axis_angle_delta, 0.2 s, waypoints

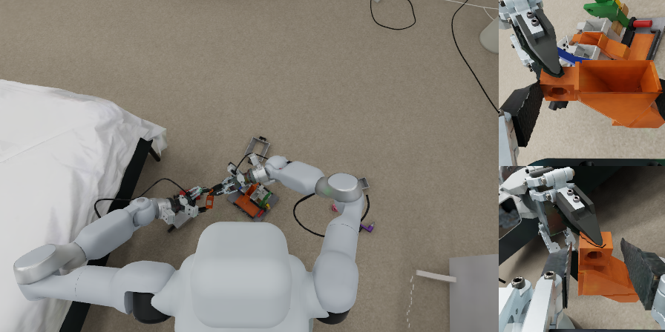R 366 148 276, -34 93 -16, 66 11 -75, 42. L 343 150 256, 31 -78 -54, -75 14 -65, 82. Camera 43 -14 1495, 34 0 -94, 1 -100 0

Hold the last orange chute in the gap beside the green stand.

right position: -0.1 0.0 0.1; rotation: 0.82 0.07 0.58 0.3; gripper: 4.1
left position: 0.0 0.0 0.0; gripper: 6.9
